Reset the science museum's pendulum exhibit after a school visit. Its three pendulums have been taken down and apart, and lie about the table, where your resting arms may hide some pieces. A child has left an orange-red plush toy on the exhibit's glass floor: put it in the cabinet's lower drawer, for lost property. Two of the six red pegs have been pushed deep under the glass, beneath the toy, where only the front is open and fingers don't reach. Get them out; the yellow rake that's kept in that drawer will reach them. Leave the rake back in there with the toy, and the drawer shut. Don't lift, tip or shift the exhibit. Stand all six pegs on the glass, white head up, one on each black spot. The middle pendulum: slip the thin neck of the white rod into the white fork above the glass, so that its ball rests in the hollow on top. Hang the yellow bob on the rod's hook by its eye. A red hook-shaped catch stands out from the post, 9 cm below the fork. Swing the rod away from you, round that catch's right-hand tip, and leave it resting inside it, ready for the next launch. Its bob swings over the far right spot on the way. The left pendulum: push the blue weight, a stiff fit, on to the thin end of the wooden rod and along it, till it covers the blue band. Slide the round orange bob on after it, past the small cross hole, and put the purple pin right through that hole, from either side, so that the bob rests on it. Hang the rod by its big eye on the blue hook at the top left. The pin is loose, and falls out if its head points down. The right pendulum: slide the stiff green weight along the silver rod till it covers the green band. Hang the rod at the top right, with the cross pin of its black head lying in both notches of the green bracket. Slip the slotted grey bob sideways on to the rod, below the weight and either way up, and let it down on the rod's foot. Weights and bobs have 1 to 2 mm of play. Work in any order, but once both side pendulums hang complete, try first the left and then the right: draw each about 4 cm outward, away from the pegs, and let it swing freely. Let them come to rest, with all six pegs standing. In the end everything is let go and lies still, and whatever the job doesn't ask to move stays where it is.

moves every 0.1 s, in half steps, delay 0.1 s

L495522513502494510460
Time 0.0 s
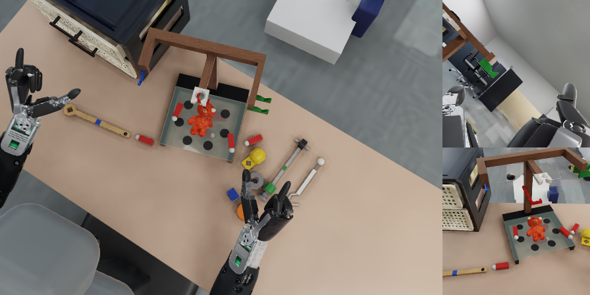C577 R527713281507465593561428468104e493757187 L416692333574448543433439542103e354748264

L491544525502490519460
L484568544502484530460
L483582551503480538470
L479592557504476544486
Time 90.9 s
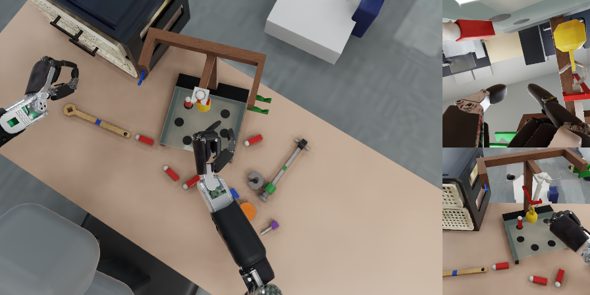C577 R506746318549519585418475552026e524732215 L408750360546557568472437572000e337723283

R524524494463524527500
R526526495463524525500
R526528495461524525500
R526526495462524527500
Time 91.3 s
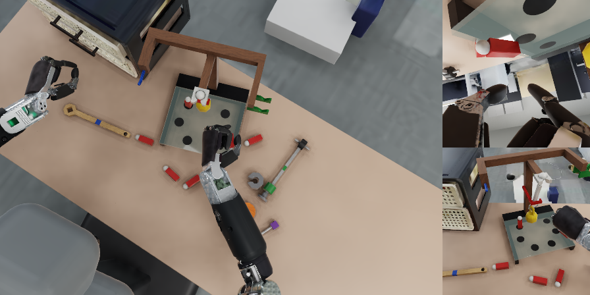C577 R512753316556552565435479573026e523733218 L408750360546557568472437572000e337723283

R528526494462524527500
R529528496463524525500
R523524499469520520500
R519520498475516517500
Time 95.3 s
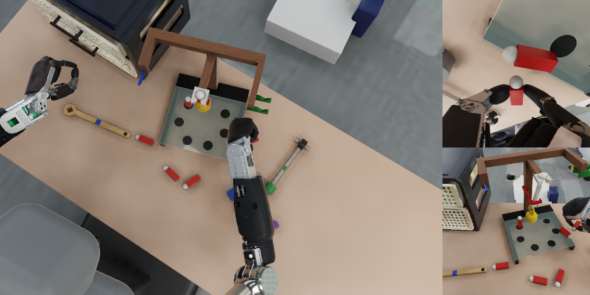C577 R520761311533592520468491594015e522729225 L408750360546557568472437572000e337723283

R471436462510524544490
R473444468510524544490
R481458482509528542490
R488470492507532541490
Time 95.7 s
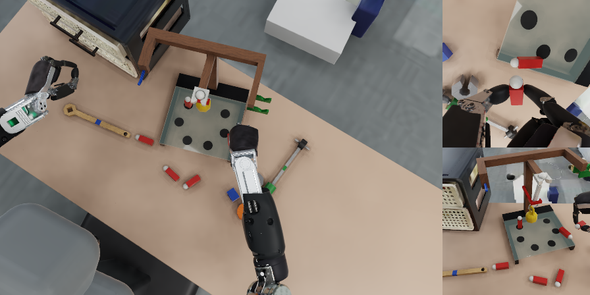C577 R513749304505597524491477597015e528725218 L408750360546557568472437572000e337723283

R496488506502534540490e506494493
R504500520501536539490e503492503
R511508530502538536490
R506512539503536538490
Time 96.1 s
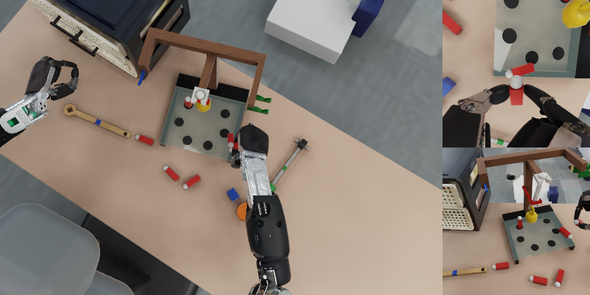C577 R512747307482595528523477595015e527726217 L408750360546557568472437572000e337723283

R499516544505532543490
R497514549510528544490e477518523
R490514552513526545490e476518525
R489510555513524545490
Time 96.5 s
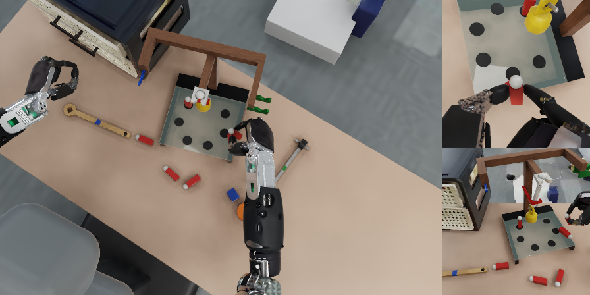C577 R511750316461583539550484585015e522732222 L408750360546557568472437572000e337723283

R483510557516522548490
R483510557518522547490
R484512550515518541490
R487514545512516534490
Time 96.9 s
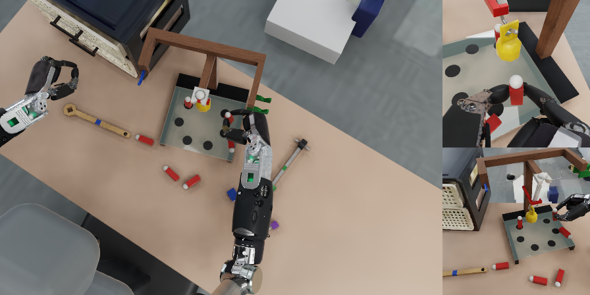C577 R507753328444562555566494575015e513738228 L408750360546557568472437572000e337723283

R492520527507510521490
R497526512502504510490
R504522505
R502514504
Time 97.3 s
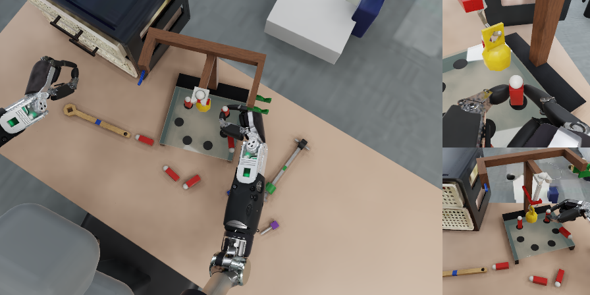C577 R505758333439552561571500571015e507740232 L408750360546557568472437572000e337723283

R503506501
hold
hold
hold
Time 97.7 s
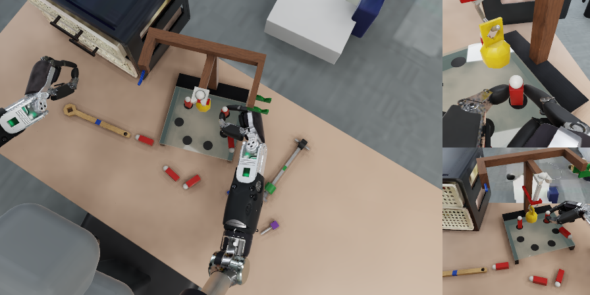C577 R505759333439551561571500571015e507740232 L408750360546557568472437572000e337723283

R503500501500502500521
R503500501500500500521
R500500500500500500511
R500498500502500499505
hold
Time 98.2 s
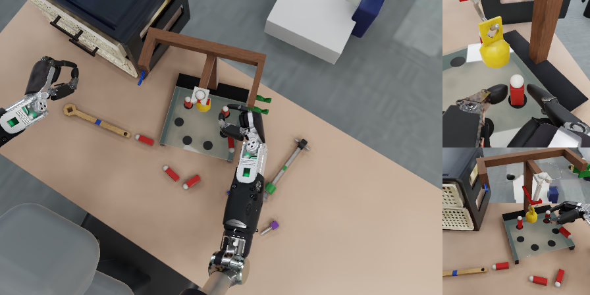C577 R506759333439551561571500570024e507740232 L408750360546557568472437572000e337723283

hold
hold
R509488492
R517476484
R527466471503494492500
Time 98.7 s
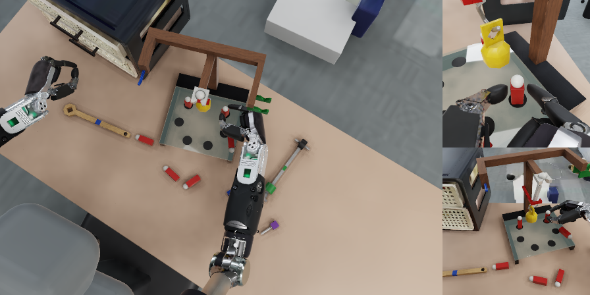C577 R507757332440551561571499570024e508740231 L408750360546557568472437572000e337723283

R529462461508488483500
R519480468513480470500
R505498476516472461500
R499504478518470460500
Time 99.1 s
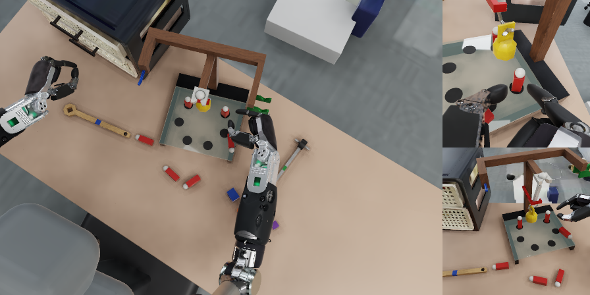C577 R511752326442556559561483577024e514738226 L408750360546557568472437572000e337723283

R500504480518470460500
R499506483518470460500
R500504485518472460500
R501502487518472460500
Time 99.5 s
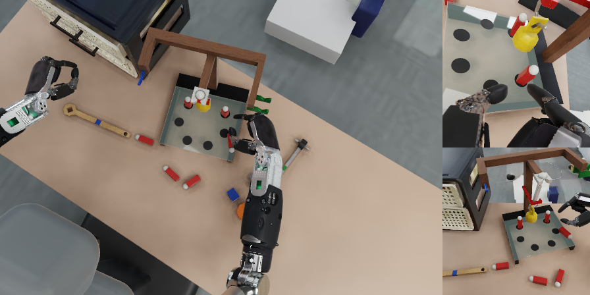C577 R511753322447565554533457584024e518736223 L408750360546557568472437572000e337723283

R500502485519470459500
R500502485519470459500
R500502485518470460500
R499502487518472460500
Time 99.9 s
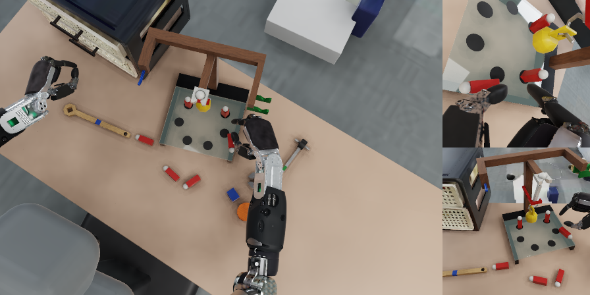C577 R511754319456572554499440580024e521733221 L408750360546557568472437572000e337723283

R499502487519472459500
R499502487518470460500
R501502487518470460500
R499502487519470459500
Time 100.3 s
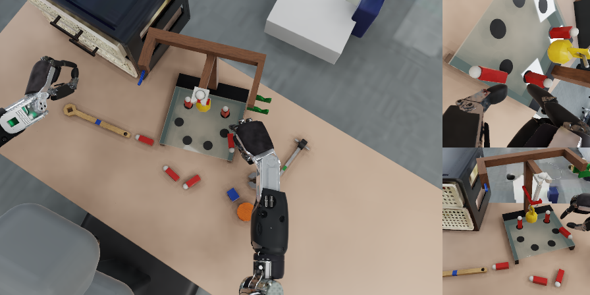C577 R511754316467576556463435567024e524730219 L408750360546557568472437572000e337723283

R498502486518472460500
R498502486518472460500
R500502485518470460500
R499504483518470460500
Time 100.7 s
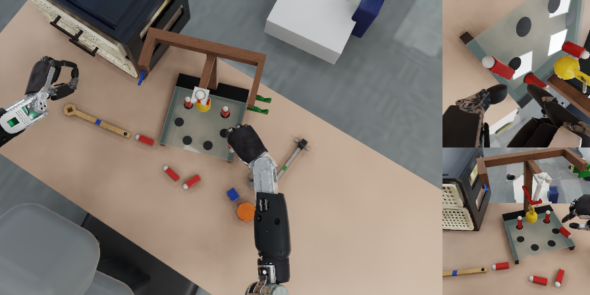C577 R511755314478576561432443546024e527727217 L408750360546557568472437572000e337723283

R499504483518470460500
R499504483518470460500
R499504483518472460500
R499504483518472460500
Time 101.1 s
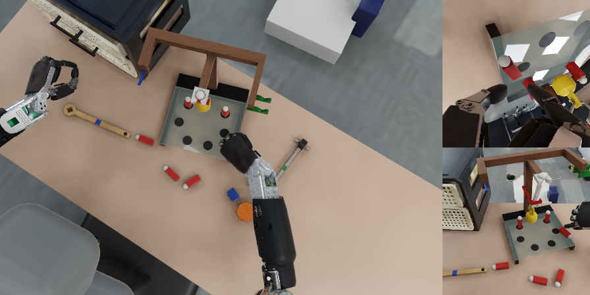C577 R511755310487572568410463522024e530723214 L408750360546557568472437572000e337723283

R498504481518470460500
R499502483514474468500
R498502486512480473500
R500502489511484476500
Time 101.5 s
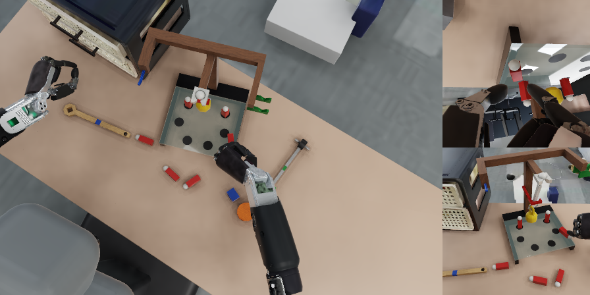C577 R511756307491566574401487500024e533719211 L408750360546557568472437572000e337723283

R500502489508484479500
R499502494504490489500
hold
hold
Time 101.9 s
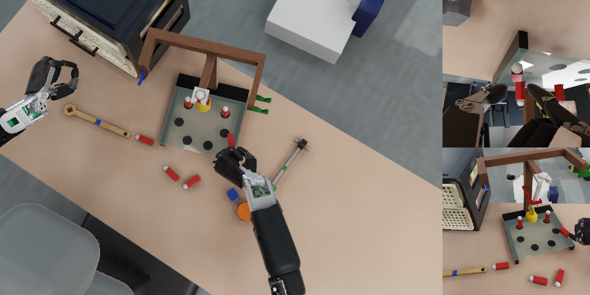C577 R511756305492563577400499491024e534717210 L408750360546557568472437572000e337723283

hold
R499512509499500498505
R499526518500500500505
R497532523
R499534524
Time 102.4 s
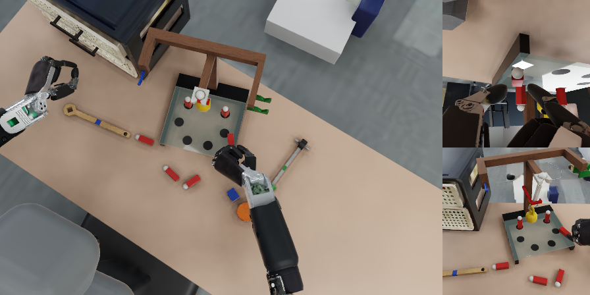C577 R511760308492563577400499491025e533718212 L408750360546557568472437572000e337723283

R499524518
R498516512
R498508505
R498502501
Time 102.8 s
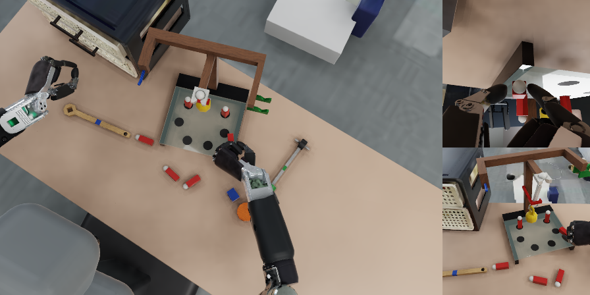C577 R511764311492563577400499491025e531720216 L408750360546557568472437572000e337723283

hold
hold
R498502501500500500472
R498502501500500500472
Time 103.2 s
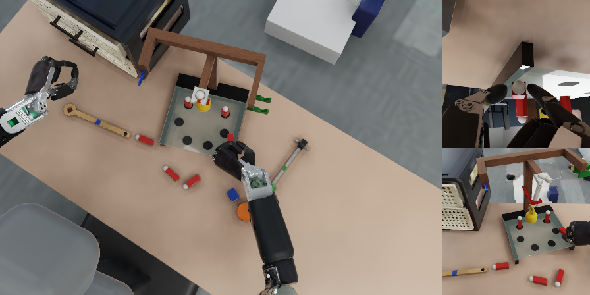C577 R511764311492563577400499491020e531720216 L408750360546557568472437572000e337723283

R498500501500500500490
R500500500499500498490
R500500500499500498490
hold
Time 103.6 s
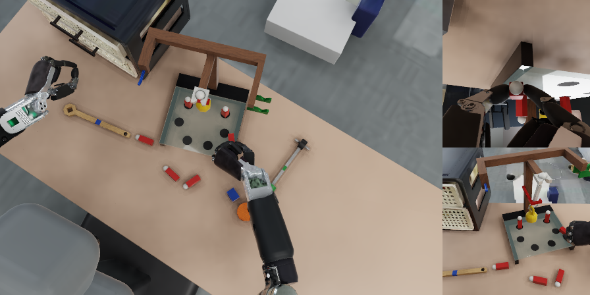C577 R510764311492564577400499491015e531720216 L408750360546557568472437572000e337723283

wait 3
R500484500501502502490
R500466500
R500466504493516514490
R499476507485528526490
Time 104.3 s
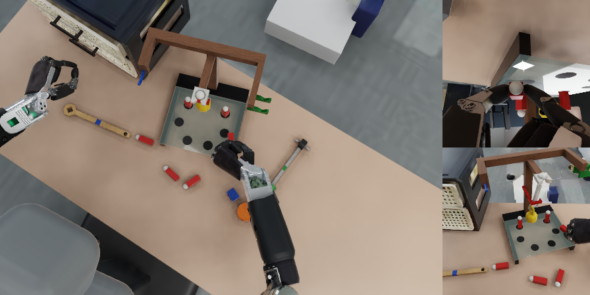C577 R510761311494565576400497494015e531720216 L408750360546557568472437572000e337723283

R494488507481532532490
R495492509478534535490
R495494509478536535490
R497496508478538535490
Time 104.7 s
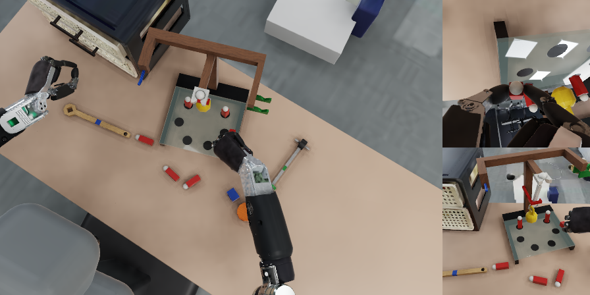C577 R509758313495574567405475520015e529723217 L408750360546557568472437572000e337723283

R496496506479536537490
R496496506478536535490
R497496508478538535490
R497496508480536535490
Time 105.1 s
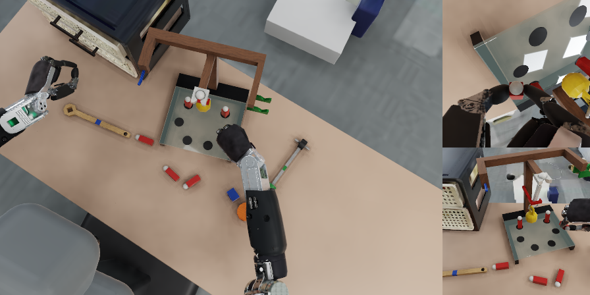C577 R509757314491583555424459550015e526727219 L408750360546557568472437572000e337723283

R496496506480536535490
R496496506478538535490
R497496508479538537490
R497496508479536537490
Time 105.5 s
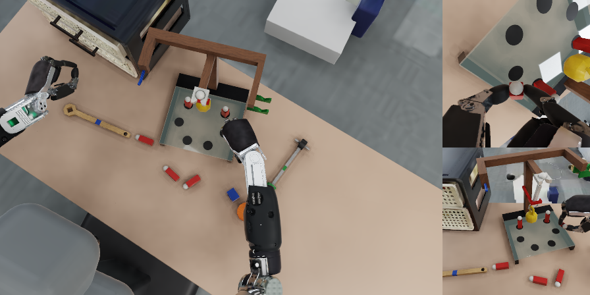C577 R508756315483588545454453575015e523730222 L408750360546557568472437572000e337723283

R498496505478536535490
R499494507478538535490
R497494508478538535490
R496496506478536535490e499494509
